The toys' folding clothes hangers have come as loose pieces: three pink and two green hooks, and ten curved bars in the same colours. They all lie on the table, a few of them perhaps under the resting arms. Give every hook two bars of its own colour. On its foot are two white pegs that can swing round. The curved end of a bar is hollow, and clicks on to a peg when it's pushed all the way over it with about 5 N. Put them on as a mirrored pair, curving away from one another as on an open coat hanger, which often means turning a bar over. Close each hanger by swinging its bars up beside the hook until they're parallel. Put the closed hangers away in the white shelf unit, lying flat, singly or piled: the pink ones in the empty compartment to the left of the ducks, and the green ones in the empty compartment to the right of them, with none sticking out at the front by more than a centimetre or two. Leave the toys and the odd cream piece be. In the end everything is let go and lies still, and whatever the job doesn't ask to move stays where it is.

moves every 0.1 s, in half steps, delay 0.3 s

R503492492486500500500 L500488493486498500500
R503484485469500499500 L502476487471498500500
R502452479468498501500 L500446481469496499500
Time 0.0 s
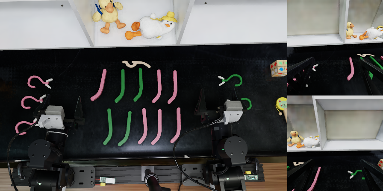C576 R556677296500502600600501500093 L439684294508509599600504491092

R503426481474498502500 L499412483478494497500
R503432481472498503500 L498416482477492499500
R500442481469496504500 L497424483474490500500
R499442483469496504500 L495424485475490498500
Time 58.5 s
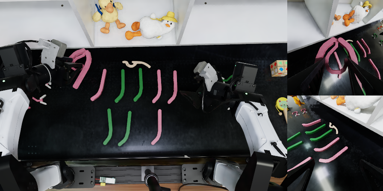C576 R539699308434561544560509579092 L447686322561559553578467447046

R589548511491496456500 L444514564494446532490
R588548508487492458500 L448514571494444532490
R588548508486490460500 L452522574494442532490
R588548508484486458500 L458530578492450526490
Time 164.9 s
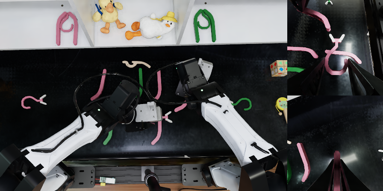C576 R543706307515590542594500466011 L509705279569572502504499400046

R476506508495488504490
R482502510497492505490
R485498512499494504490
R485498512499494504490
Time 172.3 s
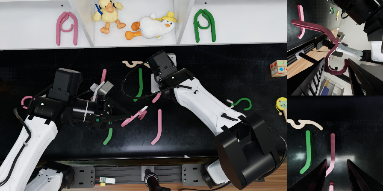C576 R518711312498594534600501503040 L490671274595527487530408525046

R507502497 L486502510458486494490
R504502498 L485498512469488496490
L485496509478492497490
L487496508487496498490
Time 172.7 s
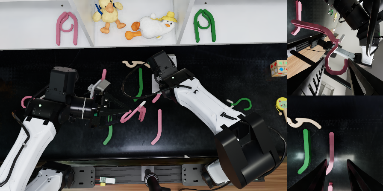C576 R519712312498594533600501503040 L489670277597522491524412541046

L492494509
L496492514
L497492515
L497492515
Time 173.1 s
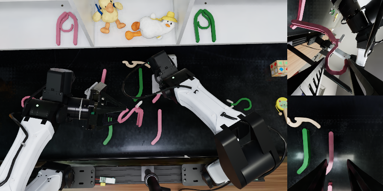C576 R519712312499595533600500503040 L487670277598521492522418553046

L497492515
L498494511
L498496506
hold
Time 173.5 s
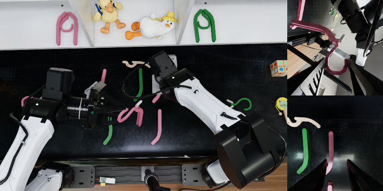C576 R519712312499595532600500503040 L487670277598520492521417552046

hold
hold
hold
hold
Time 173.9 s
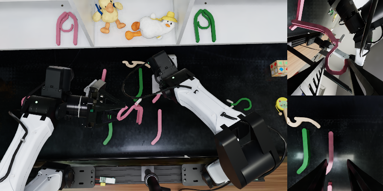C576 R519712312499595532600500503040 L487669278598520493521417552046

R492510504500498500500
R485522509500494500500
R481528511
R480524513501494503500
R481518511
R481514511502496504500
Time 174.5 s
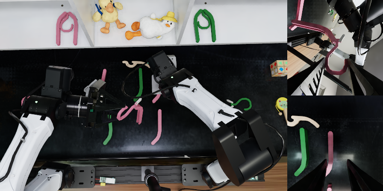C576 R519715312500595532600499503040 L487669278598520493521417552046

R481512511
R482512510
R482510510
R482510510
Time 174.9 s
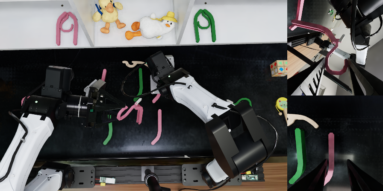C576 R518719314500595531600499504040 L487669278598520493521417552046

R481510511
R481510511
R482504510
R482498510504496505500
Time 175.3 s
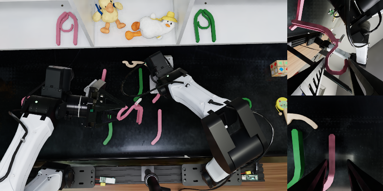C576 R518721314500595531600499504040 L487669278598520493521417552046

R482494510504496505500
R483494508504496505500
R483494508504498505500
R483494508
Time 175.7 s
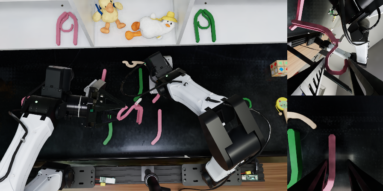C576 R518723315500595531600499504040 L487669278598520493521417552046

R485496505
R488496504
R491496503
R493498503
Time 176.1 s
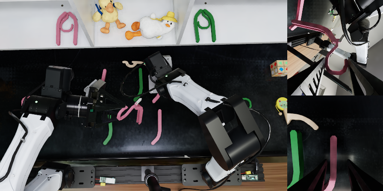C576 R517723315499595532600499505040 L487669278598520493521417552046

R495496504
R498498503
R498496503
R498498503
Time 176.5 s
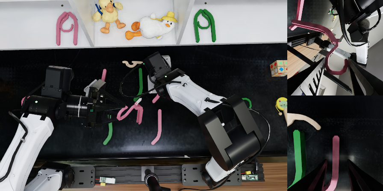C576 R516723315498595532600500506040 L487669278598520493521417552046

R498496503
R498496503
R498496503
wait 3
R500500500500500500460
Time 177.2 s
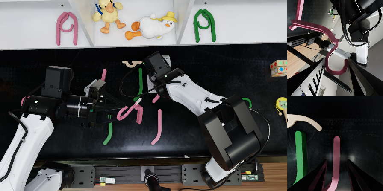C576 R515722316498595532600501506040 L487669278598520493521417552046

R500500500500500500460
R500500500500500500485
R502500501500500500490
R500500500500500500490
R500500500500500500490
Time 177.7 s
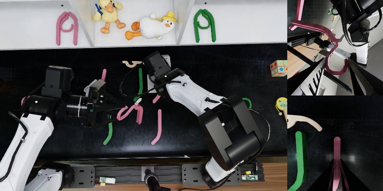C576 R515722316498595533600501506011 L487669278598520493521417552046

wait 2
R500476500
R500452500
R500436500512500510490
R495422504527502525490
R499420497534504532490
R510438481530504531490
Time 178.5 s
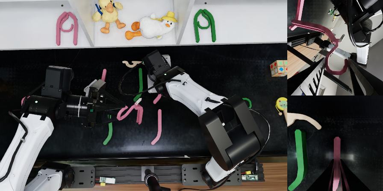C576 R516720315499595531600500506011 L487669278598520493521417552046

R515452474525504531490
R518454473525506531490
R520452477525506531490
R519452479525506531490
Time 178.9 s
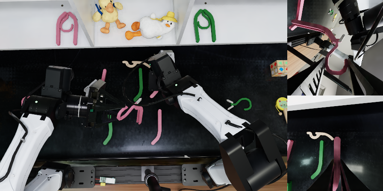C576 R513707317482585550598516507011 L487669278598520493521417552046

R517454478525506531490
R515456477527506532490
R516458475527506532490
R518462476524506533490
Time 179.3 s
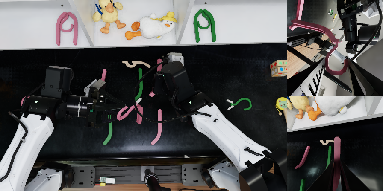C576 R513697316470570565594532510011 L487669278598520493521417552046

R518464476522506531490
R518464476522504531490
R516464475525504531490
R515464477525504531490
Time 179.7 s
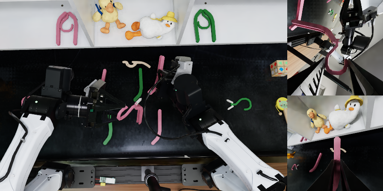C576 R513686314460549577587547516011 L487669278598520493521417552046

R514468476523506530490
R512470474522504531490
R512472474522506531490
R505474470522504529490
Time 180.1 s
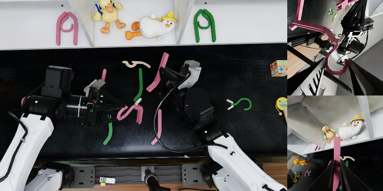C576 R514676312454524585577559525011 L487669278598520493521417552046

R502482468513506520490
R503490471504506512490
R505498477501508506490
R507504483499508502490
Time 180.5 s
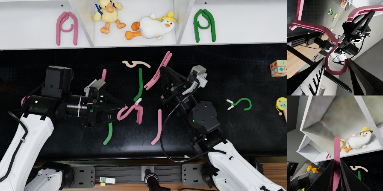C576 R513666309451500587565567536011 L487669278598520493521417552046

R509516489497508498490
R514516493497508498490
R515514495497506498490
R513516494
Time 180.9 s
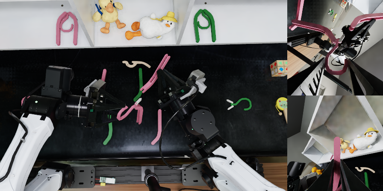C576 R511663306451496587562569538011 L487669278598520493521417552046

R512514493
R511512495
R511514495
R507516497
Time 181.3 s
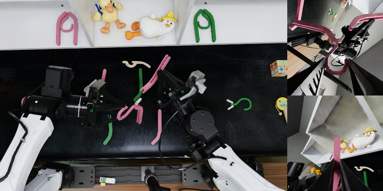C576 R511663306453496588562569536011 L487669278598520493521417552046

R504510498
R503504499
hold
hold
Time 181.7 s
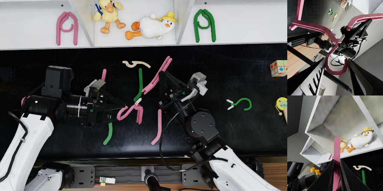C576 R513665305454497589563569535011 L487669278598520493521417552046

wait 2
R498500496500498500490
R495500489497494501490
R493498486494490501490
R489494483496488502490
R488490490499490504490
R489492495499492504490
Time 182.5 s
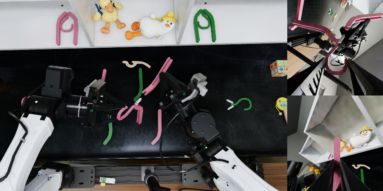C576 R513666304454499589564569534011 L487669278598520493521417552046

R491496496499494502490
R491494496499494502490
R492492497
R492490497502494504490
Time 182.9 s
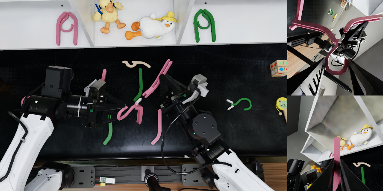C576 R513665303452500588563570534011 L487669278598520493521417552046

R493490500
R496492499
R497494501
R499494502
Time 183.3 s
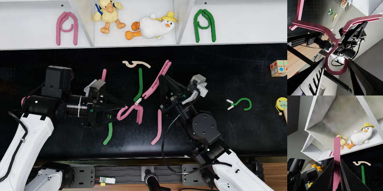C576 R512666303450501587562570535011 L487669278598520493521417552046

R501494503
R501496503
R501496503
R499496502
hold
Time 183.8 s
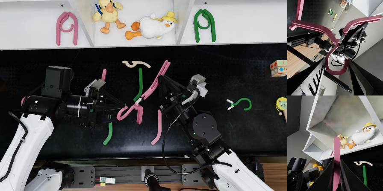C576 R512665302449500586561571536011 L487669278598520493521417552046

R499496502
R501496503
R502496501
R502494501
R500494500
R500492500
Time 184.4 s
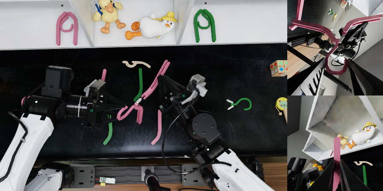C576 R512666302449500586561571536011 L487669278598520493521417552046

R499488502501502498490
R500492500
R502494501
R501500498
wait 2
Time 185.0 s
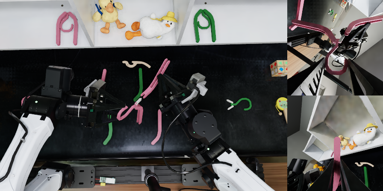C576 R511664303449500586561571536011 L487669278598520493521417552046

R501504498
R501506498
R501506498
R501506498
R501506498
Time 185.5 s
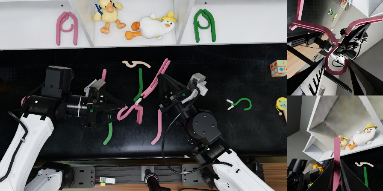C576 R511664303449500586561571536011 L487669278598520493521417552046

R501508498
R501506498
R499508497
R501508498
R501506498
R501508498
R501508498
R501508498
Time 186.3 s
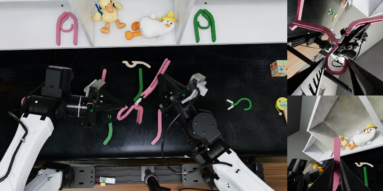C576 R511664303449499586561570536011 L487669278598520493521417552046

R501508498
R501508498
R501506498
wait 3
R492502495500498500490
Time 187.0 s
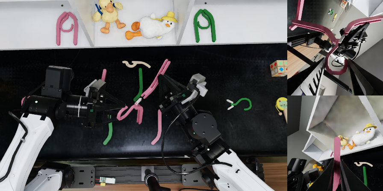C576 R512664303449500586561570536011 L487669278598520493521417552046

R483502489500494500490
R477500485500492500490
R477500485500492500490
R463500473500480500490 L499500504503500502490
R450498460501470498490 L499502509505498503490
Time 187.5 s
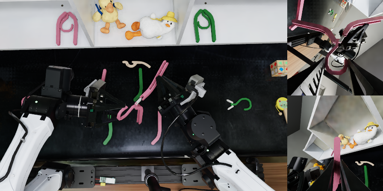C576 R510665301448500585561570537011 L487669278598520493521417552046

R439498450501462498490 L500502514509498504490
R432498443501458498490 L498502518511496505490
R434500444500456500490 L500502519511496505490
R443500453499460502490 L498502518511496505490
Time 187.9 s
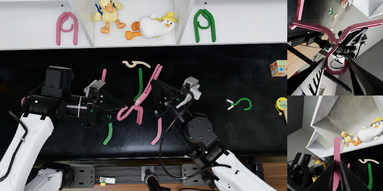C576 R506664299444500583559570541011 L487669278598520492521417553046

R443502453497460501490 L498502518511496505490
R455502463497468501490 L498502513509498504490
R464502471498476499490 L498502511508498503490
R472502477498482499490 L499502509508498503490
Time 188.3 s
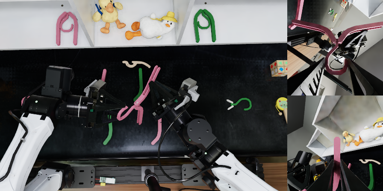C576 R505664298443499582559568542011 L487669278598520492521418553046

R472502477498482499490 L499502509508498503490
R478502483498486499490 L498500506506498502490
R482502488498490499490 L498502506
R487502491500492500490 L499502504503498502490
R491502496500496500490 L499502502
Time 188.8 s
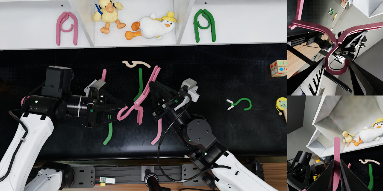C576 R505664297443499582560568542011 L487669278598520492521417553046

R496502499498498499490 L499500502502500501490
R501504503498502499490 L498502499
R501504503
R501504503
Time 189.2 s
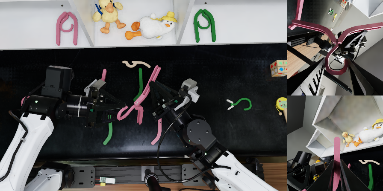C576 R505664297444499583560568542011 L487669278598519492520417552046

R499504502
R499502502
R501504503
R501502503
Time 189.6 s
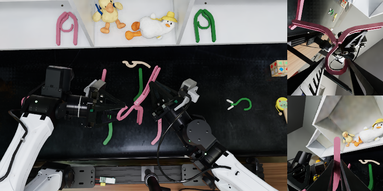C576 R505664297444499583560568542011 L486669278598520492521417552046

hold
hold
hold
hold
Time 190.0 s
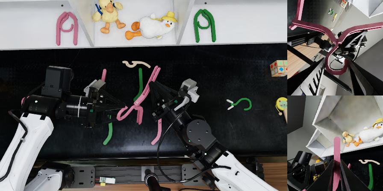C576 R505664297444499583560568542011 L486669278598520493521417552046

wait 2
R506500494500502500540
R512500486500502500540
R520496470502500501540
R523496458503498502537
R521508464504484498529 L493506503516506498490
R518518476504472493511 L487516506529514500490
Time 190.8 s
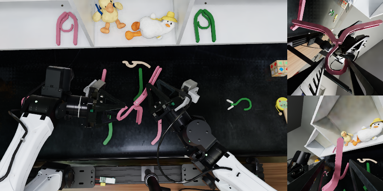C576 R507665297445501583562568540053 L486670278598521493521417552046

R513526484504458491500 L481524511548520500490
R499532480503446488500 L481526514569524497490
R485536471503436488500 L480526516580524498490
R477538466504432486500 L480528513580526498490
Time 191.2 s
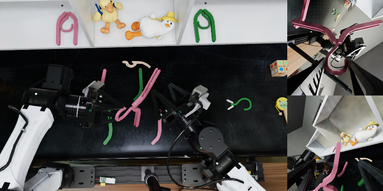C576 R513665294443499582561567543086 L485671278597522490524420554046

R471542464503430485500 L479530510574526501490
R471544464503430485500 L477534509571526501490
R468540465504432486500 L478534507567526501490
R470528466508434488500 L477534506564526501490
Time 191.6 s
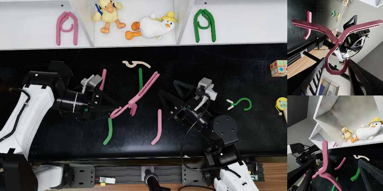C576 R517670296429503570556563554086 L481675280596526486529408528046

R468510472514436490500 L477536506561526502490
R470496480520438492500 L477534506560526504490
R469498485522440493500 L476534503557526504490
R471500486522442495500 L476534503554526505490
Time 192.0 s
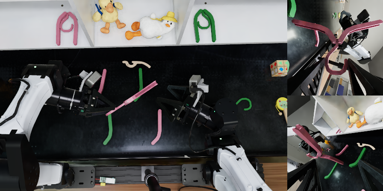C576 R514681294413514548545564562086 L477680282594531483531405496046

R470496487525444495500 L476536503553524504490
R471492490527446496500 L476536503552524505490
R470488495534446499500 L478536505552524505490
R466486497539444502500 L479536503550526504490
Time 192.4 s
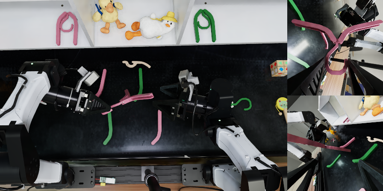C576 R510686293405520523531565570086 L474684284591538482531411467046

R464486500544444505500 L480534501550526504490
R462486506549446509500 L482530502550524504490
R462488511550448511500 L484526499548524503490
R462492511547450512500 L486524496546524504490
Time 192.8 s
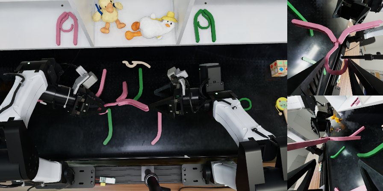C576 R507690291404527498518570569086 L470689285588544483527423442046

R461500512544450510500 L490522493534518503490
R461506512539452509500 L491520492521512502490
R461512512537466510500 L491520489509506501490
R460514510530480513500 L492520487
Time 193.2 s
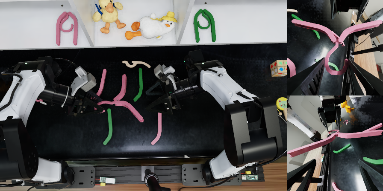C576 R502691290408529474499566575086 L467692287585550485521441422046

R463506505518492509500 L494518487
R465502503506498509500 L498518484
R451500494497502505500 L501516484494502498490
R437500480491502503500 L504514483494502498490
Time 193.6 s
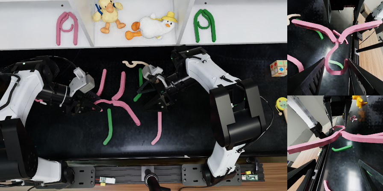C576 R497694290414533462484554583086 L466694288584553487519449416046

R430492468482504502500 L504514483494500498490
R434480466480504501500 L504512483494500498490
R446476469476506501500 L503510488494500498490
R452474471477504502500 L503506492
